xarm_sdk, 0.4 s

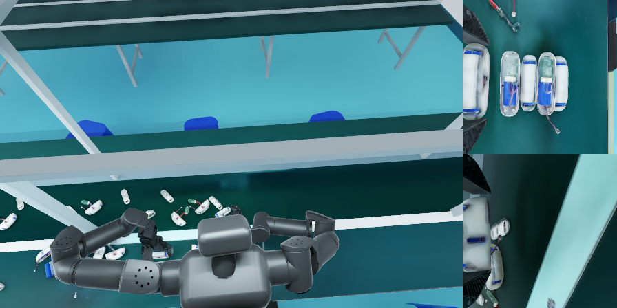R 361 17 56, 62 36 -70, -48 88 3, 96. L 161 332 47, -24 1 -97, 1 100 0, 96. Camera -124 -33 1388, 54 -2 -84, -6 -100 -2
right.set_servo_cartesian([361.2, 16.7, 56.4, 177.5, 45.8, -153.1])
right.set_gripper_position(756)
left.set_servo_cartesian([161.3, 332.4, 47.2, 179.9, -14.2, 179.2])
left.set_gripper_position(753)

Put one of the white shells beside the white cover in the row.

right.set_servo_cartesian([361.2, 23.6, 50.3, 180.4, 45.7, -149.6])
right.set_gripper_position(638)
left.set_servo_cartesian([161.3, 332.3, 47.2, 179.9, -14.1, 179.2])
left.set_gripper_position(635)
